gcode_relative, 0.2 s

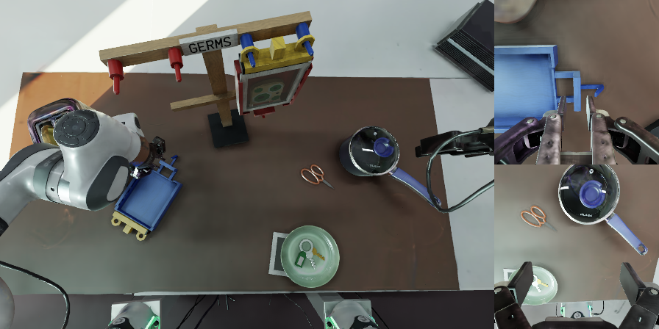R 555 -386 369, 1 -5 -100, -1 -100 5, 89. L 578 278 90, -1 1 -100, 86 -51 -1, 27. Camera 470 4 763, 15 -2 -99, 0 -100 2

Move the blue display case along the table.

T2 G91 G1 X0.0 Y0.0 Z-4.4
